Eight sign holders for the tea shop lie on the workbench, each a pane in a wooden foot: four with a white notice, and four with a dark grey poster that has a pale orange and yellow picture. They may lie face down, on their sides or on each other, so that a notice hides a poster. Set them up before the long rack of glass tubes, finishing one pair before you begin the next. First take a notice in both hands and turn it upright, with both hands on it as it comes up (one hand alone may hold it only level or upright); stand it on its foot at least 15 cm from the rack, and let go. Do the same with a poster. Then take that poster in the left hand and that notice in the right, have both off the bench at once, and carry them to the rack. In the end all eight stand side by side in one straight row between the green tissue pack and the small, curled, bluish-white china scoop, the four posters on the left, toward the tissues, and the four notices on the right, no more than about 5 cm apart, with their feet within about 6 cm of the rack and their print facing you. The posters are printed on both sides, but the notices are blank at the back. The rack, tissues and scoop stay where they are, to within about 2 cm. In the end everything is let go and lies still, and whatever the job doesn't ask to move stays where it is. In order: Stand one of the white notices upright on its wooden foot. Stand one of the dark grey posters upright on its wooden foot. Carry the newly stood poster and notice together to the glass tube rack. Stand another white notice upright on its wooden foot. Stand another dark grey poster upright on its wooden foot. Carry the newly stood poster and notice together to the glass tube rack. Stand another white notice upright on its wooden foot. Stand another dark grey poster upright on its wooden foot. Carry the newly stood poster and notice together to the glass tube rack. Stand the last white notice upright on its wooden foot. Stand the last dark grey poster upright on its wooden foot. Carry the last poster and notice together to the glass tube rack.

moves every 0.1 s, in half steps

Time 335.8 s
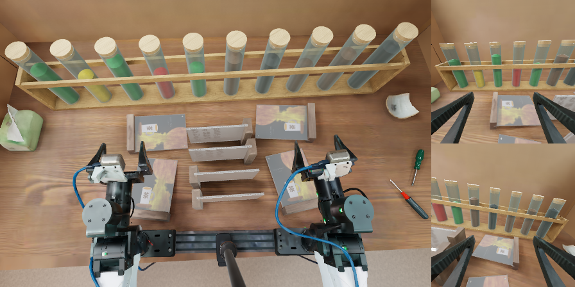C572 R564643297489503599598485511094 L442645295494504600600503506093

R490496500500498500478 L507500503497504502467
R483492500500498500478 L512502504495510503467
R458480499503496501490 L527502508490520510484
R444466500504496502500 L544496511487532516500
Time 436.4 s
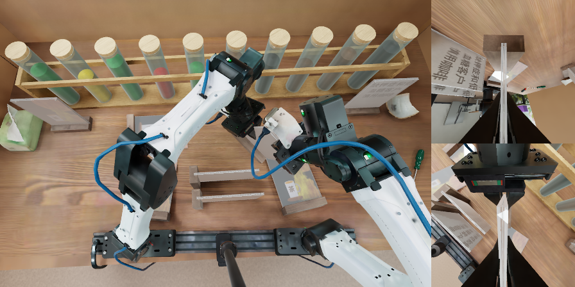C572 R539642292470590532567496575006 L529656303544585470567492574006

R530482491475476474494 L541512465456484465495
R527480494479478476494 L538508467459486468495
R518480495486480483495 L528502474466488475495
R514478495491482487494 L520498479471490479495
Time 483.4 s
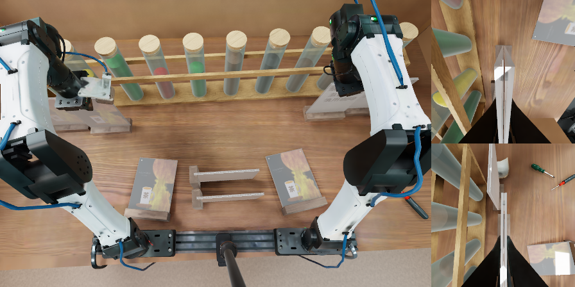C572 R594647335549587504507501400006 L413652324500600497506497400006

R507540532 L490516531508500502495
R506538527 L492516527506500501495
R506534523 L495512521
R505534518 L496516515
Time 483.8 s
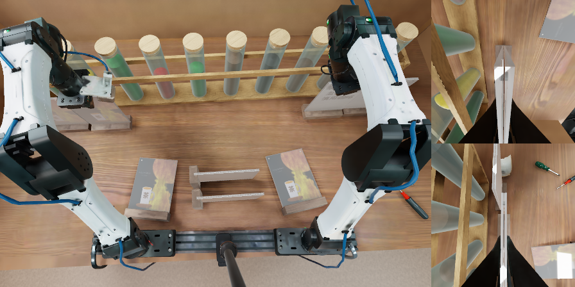C572 R594650338549587505507502400006 L412655327500600499506499400006

R505534518 L496516515
R507534517499502498495 L497516514
R506540513 L500520510
R506540508494502499495 L501518504
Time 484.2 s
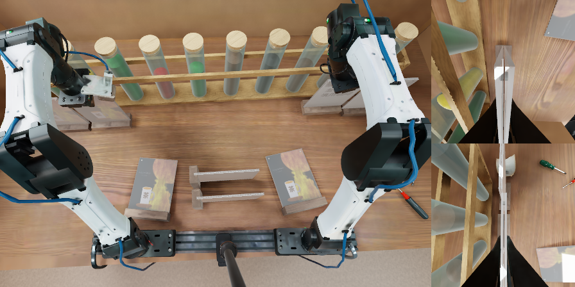C572 R595651340549587508507506400006 L411656329499600501506501400006

R504540499490502500495 L501516502
R504536499492502498495 L501512502
R506536501492502498495 L501512502
R504536499492502498495 L501510502
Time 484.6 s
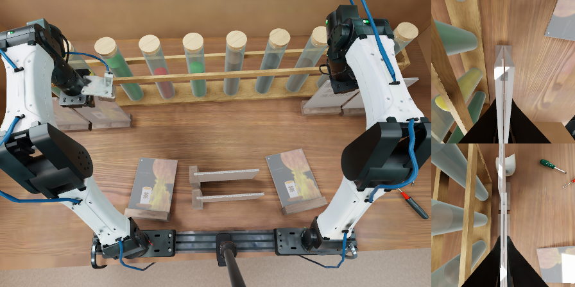C572 R595651340549587508507505400006 L411657329499600501506501400006

R506532501492502498495 L501510502
R504530499492502498495 L501508502
R504520499494502499495 L501506502
R506508498
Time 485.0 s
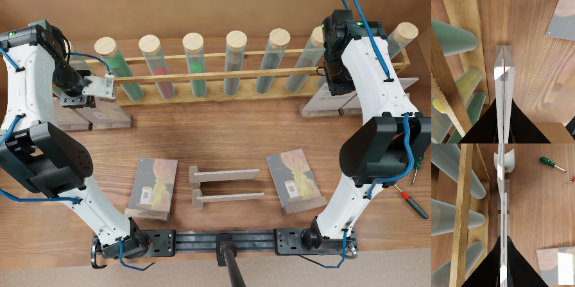C572 R595655340549587505507501400006 L411658329499600500506500400006

R504500499
R504500499
hold
hold
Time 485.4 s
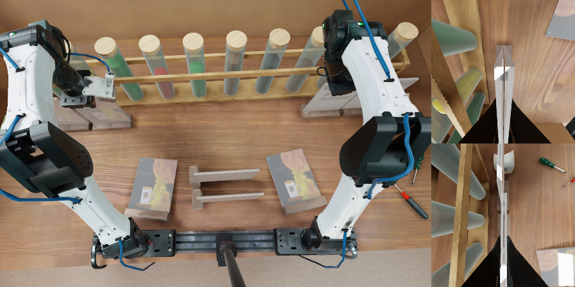C572 R595656340550587505507501400006 L411658329499600500506500400006

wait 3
R500504500 L501504502
R500508500497500499495 L501510502
R500510500 L502512499499500498495
R500512500496500501495 L502512499496500498495
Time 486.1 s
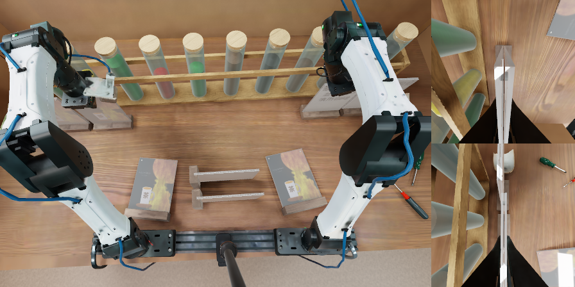C572 R595657340550586504507501400006 L411659329499600500506500400006

R500510500 L502508499
R500506500
R500504500498500501529 L501500502499500498529
R498502501498500501529 L503498501499500498529
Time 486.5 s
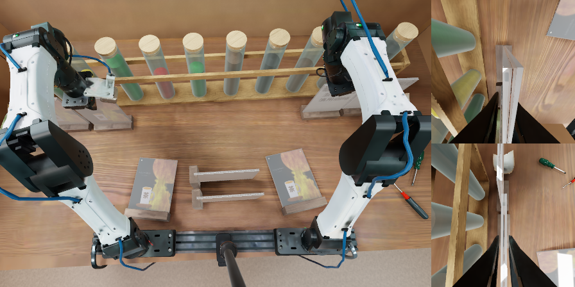C572 R596657340551586504507501400024 L411660329500600500506500400024

R497502499498500501519 L501498502502500499519
R496504501
R486492500503500505520 L501484502504500499521
R478480500508500504520 L501470502507500500521
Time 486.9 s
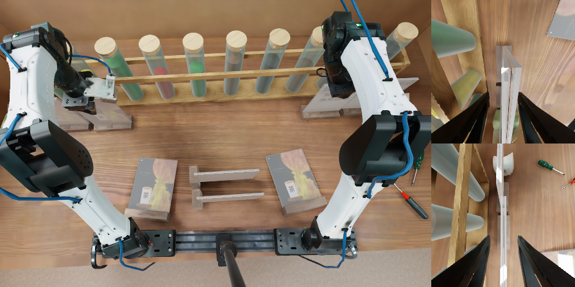C572 R596656340552585504506501400048 L411660329500600500506500400049

R459446497519500506528 L501430502519500499510
R442414494528498510519 L499388503530500501500
R438406477524496520509 L523378494528502502506
R442418457513494530500 L549386483522502504506
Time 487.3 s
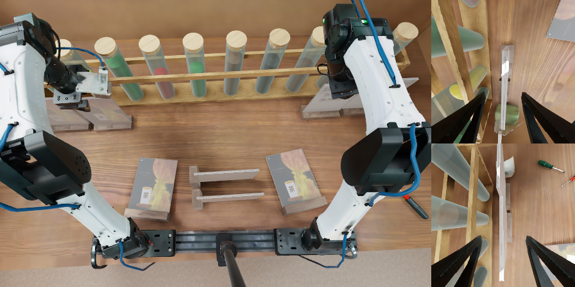C572 R592647338550586511505509401071 L412649329499600509508509401058

R451444456503492537500 L560416478514502503500
R449464465501490540500 L575446475506502501500
R447472469501490543500 L584468467
R450472466502488545500 L587478457498500501500
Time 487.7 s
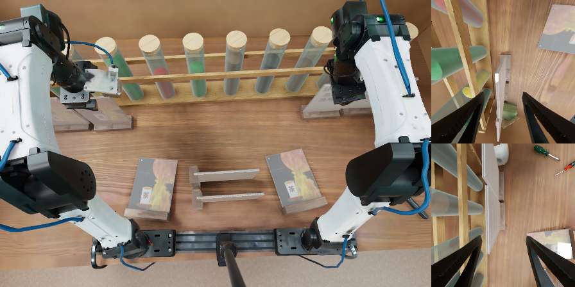C572 R587644331536593508505507400071 L423642325499599511505511401059

R450476466502488545500 L587482457
R446482464500486546500 L583482455499498506500
R442496462494486545500 L580486457499496506500
R441506460493484546500 L577490460500496507500
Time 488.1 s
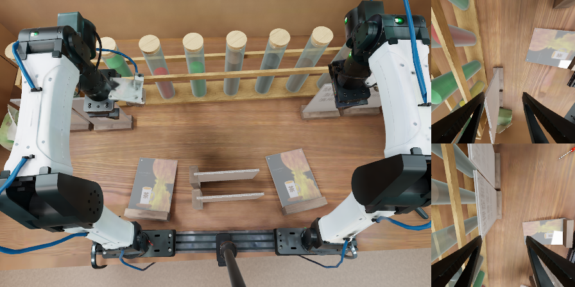C572 R583643327520598507506506400071 L438641319500600508503508400059

R441508463493484546500 L574492456500494507500
R442506462494486548500 L573492457502494506500
R441504463496486547500 L572492456502494506500
R440504461496486547500 L570494454502494506500
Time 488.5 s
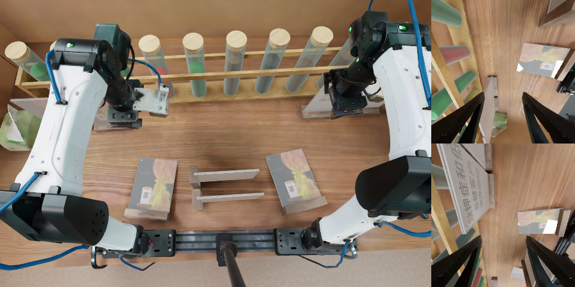C572 R578646321502600502509502400071 L452642312499600506503506400059

R438504463496486547500 L570496454502494506500
R437504465496486547500 L568498454502494506500
R439504467497486548500 L568500454502494506500
R439504467497486548500 L567500452502494506500
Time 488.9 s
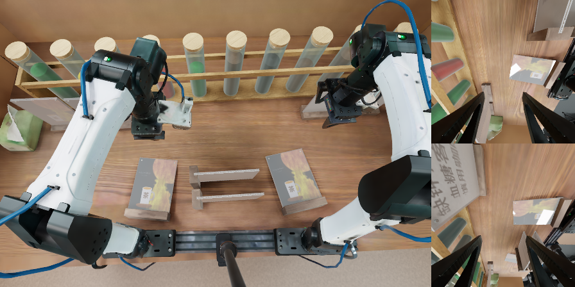C572 R573650316485599496512498401071 L465644304497600503502503400059

R439502467500488549500 L567502452503492505500
R438502470500488549500 L565504450503492505500
R439500471500488549500 L563504450503492505500
R439500474501488548500 L563506450502492503500
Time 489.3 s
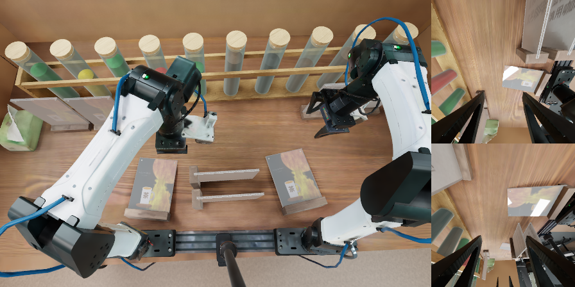C572 R568654310468594489516494401071 L477646296496600501502501400059

R439500474502490549500 L563506450502492503500
R439500474502490549500 L563506450502492503500
R441496477502490549500 L563508450502494503500
R442496479504490548500 L564512451502494503500
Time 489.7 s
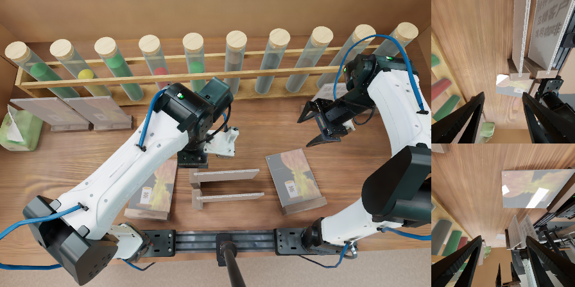C572 R562658305453587483520492402071 L489648288495600501502501400059

R444498482504492548500 L559514455501494504500
R453494488504494538500 L541512467501492504500
R456494492504496538500 L532522476498492504500
R458498492503496537500 L527526479499494503500
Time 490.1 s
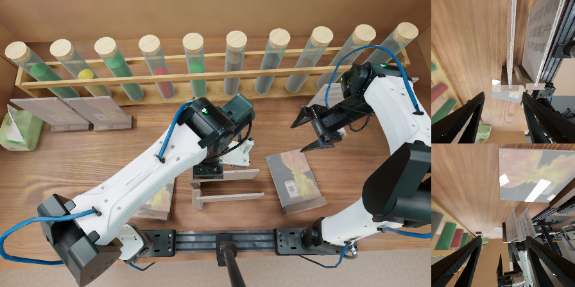C572 R558659302443580481524494403071 L496650283494600501504501400059

R460500491500496536500 L525530476
R462500494501498533500 L520526476
R465498495500498532500 L518522480
R470496499502500528500 L514516485
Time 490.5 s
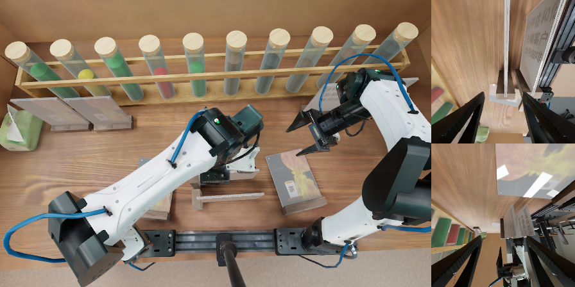C572 R555661300436574478527494404071 L499654280494600501505501400059

R471494500501500526500 L507518488
R473494499500502524500 L503520491
R473496499500502524500 L502522492
R473496499500502524500 L502520492
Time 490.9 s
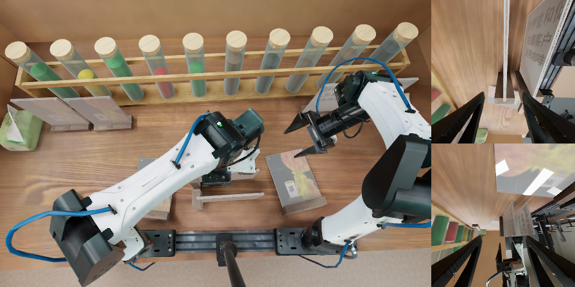C572 R554662299433571477528495404071 L500657280494600501506501400059

R474494501500502522500 L502516492
R478492503501502519500 L502510492
R479490505502502518500 L503506493
R481490504502502518500 L503504493
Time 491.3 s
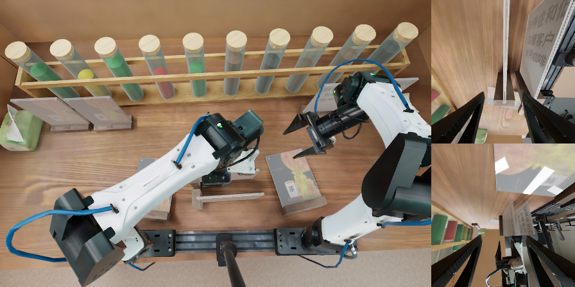C572 R553662299432569476528495404071 L500658280493600500506501400059

R481490504501502516500 L503504493
R482490505501504516500 L503504493
R483492504500504514500 L501504494
R487492502501502512500 L501502497
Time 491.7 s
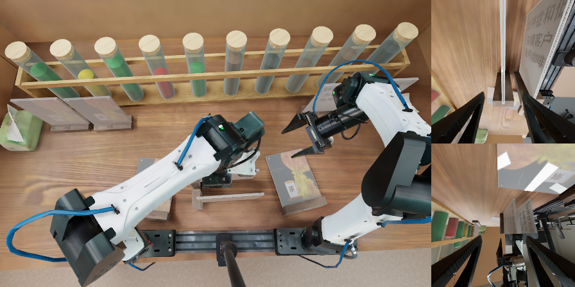C572 R552661299428566477528497404071 L500658279493600500505501400059

R491494501500502507500
R496496501
hold
hold
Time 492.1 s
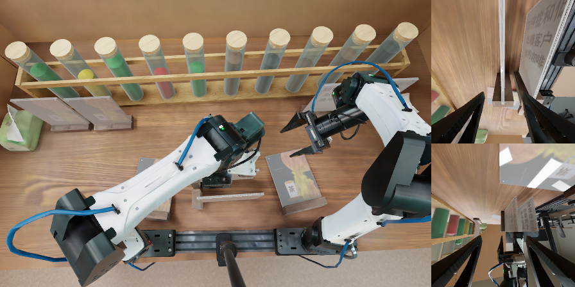C572 R551661299426564478527498404071 L500658279493600500505501400059

hold
hold
R497500492498500504500 L500504500
R491500487498500508500 L500508500
R485502481497498517500 L498526501
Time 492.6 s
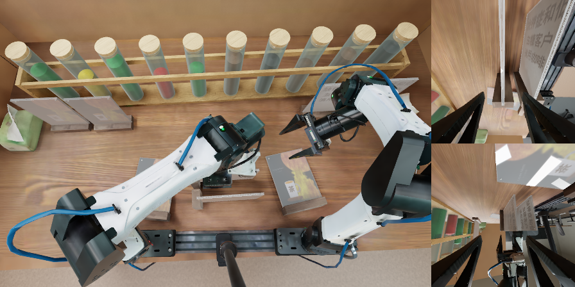C572 R550661298425562477527497404071 L500659279493600501505501400059

R482500481497496524500 L498542501
R482504488499496520500 L496556501499500498500
R483508497503498512500 L493562500
R488502501506500505500 L492552498
